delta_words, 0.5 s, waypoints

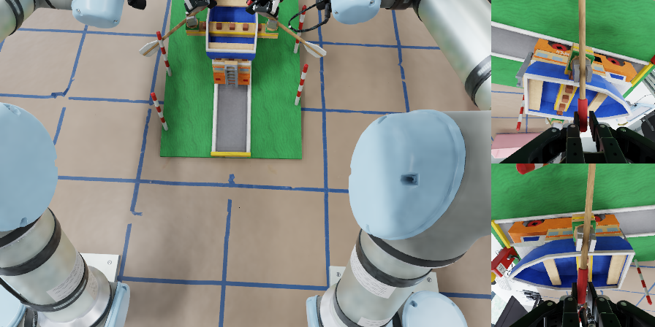R 23 626 651, -56 80 19, -13 15 -98, 18. L -74 624 665, 56 79 26, -25 -14 96, 18. Camera 900, 1 92 39, 100 -1 0

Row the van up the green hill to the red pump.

R down 1 away 6 ccw 3 open 1 L left 1 up 1 away 13 ccw 6 tipright 1 open 1
